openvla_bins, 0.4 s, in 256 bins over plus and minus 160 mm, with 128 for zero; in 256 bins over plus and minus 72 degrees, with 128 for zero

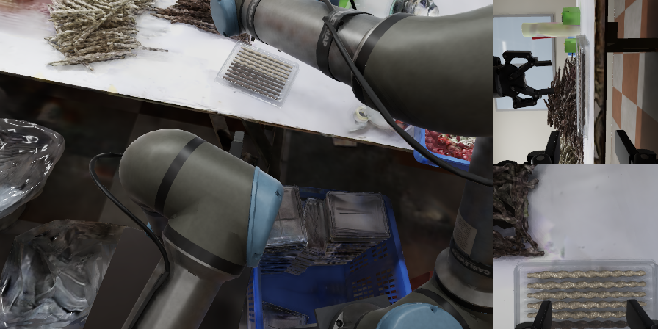R 53 -317 902, -3 29 96, 92 38 -9, 70. L -20 -57 845, 15 -88 46, -10 45 89, 52. Camera 745, 10 -44 -89

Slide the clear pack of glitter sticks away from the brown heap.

140 111 180 128 128 128 203 132 114 136 128 128 128 153
